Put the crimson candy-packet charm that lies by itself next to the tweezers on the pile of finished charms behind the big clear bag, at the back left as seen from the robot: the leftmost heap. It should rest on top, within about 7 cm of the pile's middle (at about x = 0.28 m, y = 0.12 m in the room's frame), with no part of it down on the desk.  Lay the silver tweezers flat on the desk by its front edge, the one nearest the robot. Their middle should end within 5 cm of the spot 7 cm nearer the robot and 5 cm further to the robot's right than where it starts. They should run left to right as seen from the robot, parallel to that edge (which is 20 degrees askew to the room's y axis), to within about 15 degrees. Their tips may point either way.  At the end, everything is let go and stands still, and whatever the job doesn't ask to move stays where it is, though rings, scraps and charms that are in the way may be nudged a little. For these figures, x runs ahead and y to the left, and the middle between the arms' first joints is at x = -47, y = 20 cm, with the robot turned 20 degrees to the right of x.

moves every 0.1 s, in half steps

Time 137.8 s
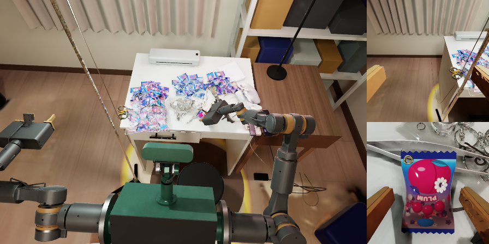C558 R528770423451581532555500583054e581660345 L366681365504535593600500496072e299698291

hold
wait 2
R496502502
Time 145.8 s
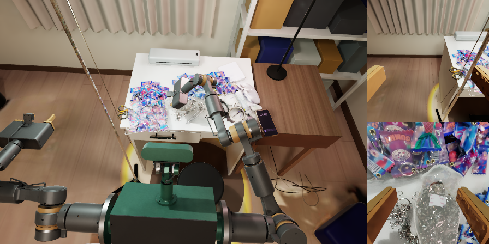C558 R485749434458588522504478597049e543682346 L366681365504535593600500496072e299698291

R563512481501458474500
R565514481501458474500
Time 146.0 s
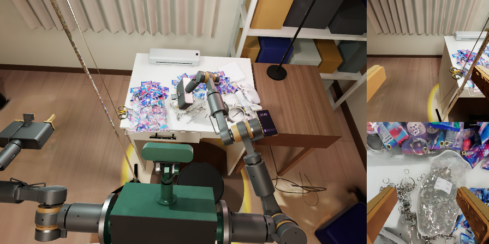C558 R492750432464592516486478596049e546684348 L366681365504535593600500496072e299698291

R565516479501456472500
R565514479501456472500
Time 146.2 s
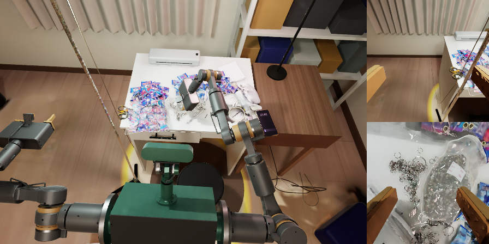C558 R500752429472596510467480592049e547686349 L366681365504535593600500496072e299698291

R561514481503458474500
R563514479501458474500
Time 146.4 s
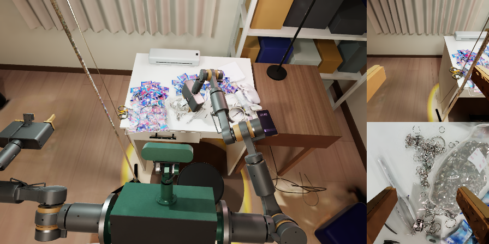C558 R507754427481598507450484585049e547685349 L366681365504535593600500496072e299698291

R563512477501456474500
R553510481501464478500
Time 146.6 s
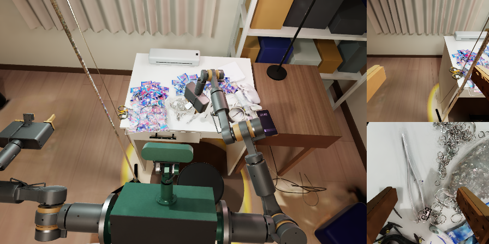C558 R514755424489599504436490576049e546682348 L366681365504535593600500496072e299698291

R539506484501472482500
R522504493501484490500
